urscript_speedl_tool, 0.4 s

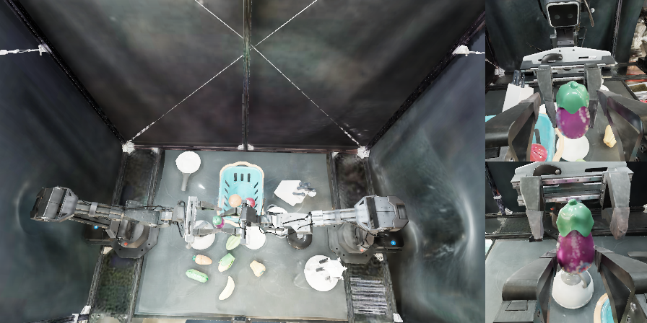R -80 976 215, -98 19 3, 2 -1 100, 36. L -82 945 219, 100 2 -2, -2 1 -100, 63. Camera 1241, 0 91 42, 100 0 0

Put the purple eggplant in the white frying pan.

speedl(in_tool([0.004, 0.000, -0.002, 0.00, 0.01, 0.01]), a=5) # right
rq_move(255) # right
speedl(in_tool([0.000, 0.002, 0.000, -0.01, -0.01, 0.01]), a=5) # left
rq_move(230) # left
